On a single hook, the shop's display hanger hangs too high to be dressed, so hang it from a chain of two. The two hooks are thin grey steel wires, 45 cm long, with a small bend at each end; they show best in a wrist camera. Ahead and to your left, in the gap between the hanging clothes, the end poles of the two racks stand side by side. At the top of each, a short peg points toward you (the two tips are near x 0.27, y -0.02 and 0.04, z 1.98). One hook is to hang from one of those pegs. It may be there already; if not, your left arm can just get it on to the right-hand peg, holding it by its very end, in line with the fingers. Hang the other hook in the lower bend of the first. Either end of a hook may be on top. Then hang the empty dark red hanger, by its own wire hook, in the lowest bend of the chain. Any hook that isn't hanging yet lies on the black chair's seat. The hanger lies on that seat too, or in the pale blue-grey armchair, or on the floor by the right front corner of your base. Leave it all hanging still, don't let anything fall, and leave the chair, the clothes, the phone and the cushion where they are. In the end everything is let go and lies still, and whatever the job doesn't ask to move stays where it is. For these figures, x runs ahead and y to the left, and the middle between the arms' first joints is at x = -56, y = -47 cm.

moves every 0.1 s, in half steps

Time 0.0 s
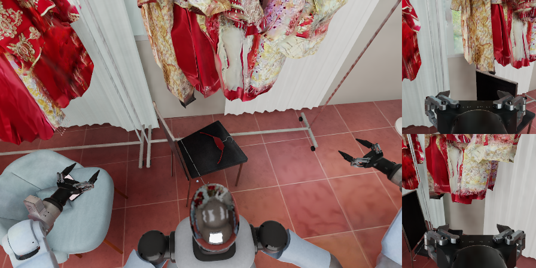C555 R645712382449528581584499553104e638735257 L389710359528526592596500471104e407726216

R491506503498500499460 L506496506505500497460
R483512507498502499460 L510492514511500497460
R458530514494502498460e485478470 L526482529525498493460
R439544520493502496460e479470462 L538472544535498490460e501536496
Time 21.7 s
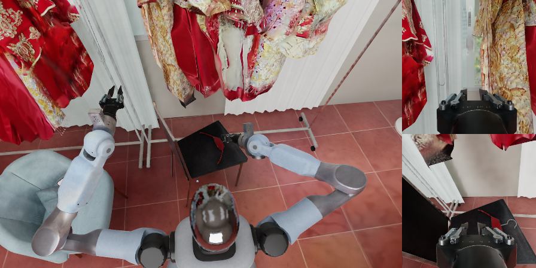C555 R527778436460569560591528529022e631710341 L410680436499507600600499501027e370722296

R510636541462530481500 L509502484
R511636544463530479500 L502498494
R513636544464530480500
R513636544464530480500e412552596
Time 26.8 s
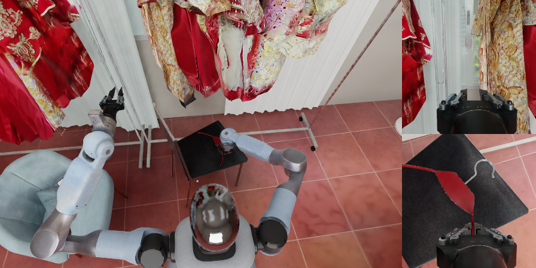C555 R532840443497598521599506487008e602744373 L411680435500508600600499500027e370721294

R472400390520466517493
R473400388520466517493
R474398386520466517493
R475398389520466517493 Le501490492
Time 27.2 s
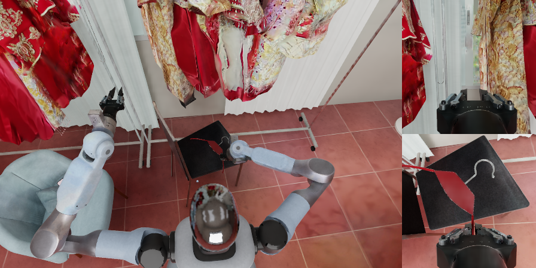C555 R529818420478592533597518513008e625736355 L411680435500508600600499500027e370721294

R471396402523468520493 Le501488492
R468394416526470523493e566474408
R463392440529472528493e557480407
R459392457529474533493
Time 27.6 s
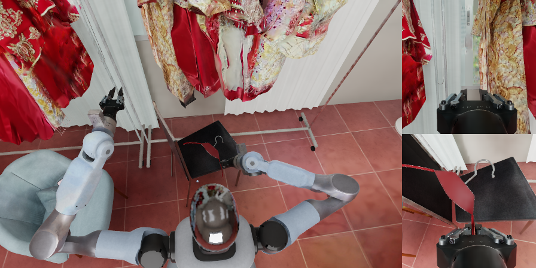C555 R522797406455578543588530537008e638733336 L411680435500508600600499500027e370720293

R453390483532478538493 L505502497499504497500
R448386500535480543493 L511500493500510494500
R447388508535478543493 L522502484500522487500
R450392511536476539493 L529504476500532481500
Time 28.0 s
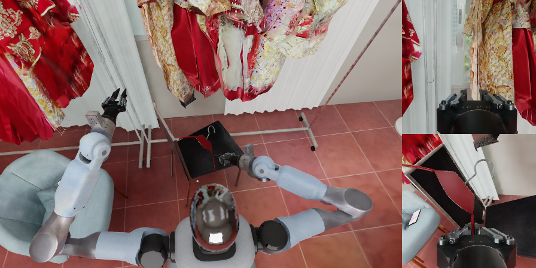C555 R512776405430552549571541557008e643734324 L416681433510508599599495490027e369722291

R451392516537472535493 L540504469500540475500
R452394518538468531493 L547508467499546470500
R455394523538466525493 L548510467500550468500
R455394523539464521493 L546512469500550468500
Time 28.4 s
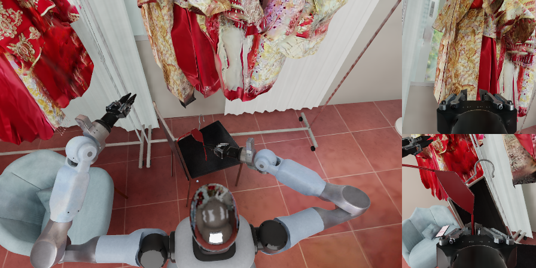C555 R499751407409518537541533585008e642734328 L430681425549501587584474452027e369728286

R456392526541462515493 L543516470498550468500
R456392526541460511493 L545516471498550468500
R457388528540460507493 L547516473498550468500
R457390530542460501493 L551518472497550470500
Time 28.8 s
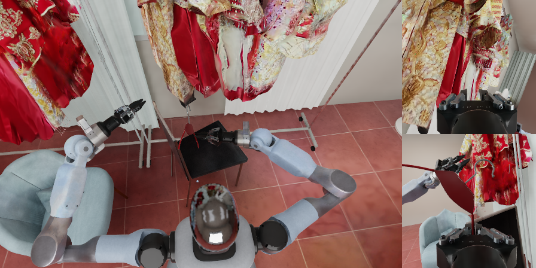C555 R489730409401506509509508599008e633732345 L442682416577485562552459425027e369728288

R459390531541460496493 L553518473497550472500
R458388533540458494493 L552518475497550472500
R464400533536464493493 L552518475497550470500
R471410533532472493493 L552520475497550470500
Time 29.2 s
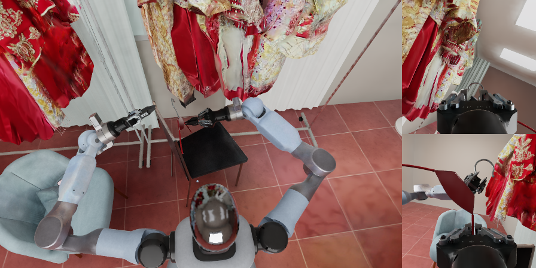C555 R479711411403512480478482596008e616723363 L454683408590467528510452413027e370724299

R483438526520482496493 L547520479497544476500
R489456520511490499493 L540518486496536480500
R499482515504496499493 L524510491498524487500
R499492508 L516512497498514493500
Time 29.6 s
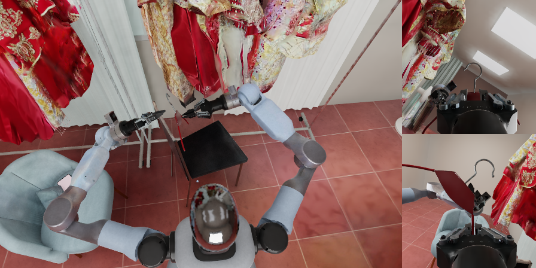C555 R477704414405515474471475592008e607718369 L462685404589455507483451414027e373721311

R503498505 L504504501499506496500
L501504503
L497502503
L497502503
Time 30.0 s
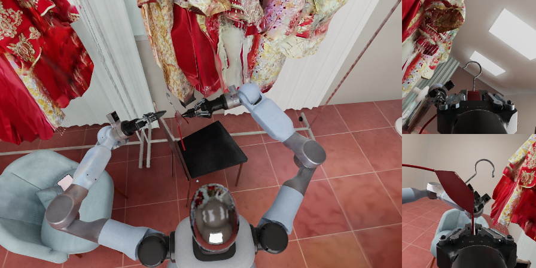C555 R477704414405515474471475592008e607718369 L462686404589454505480451415027e373721312

L497502503
hold
hold
hold
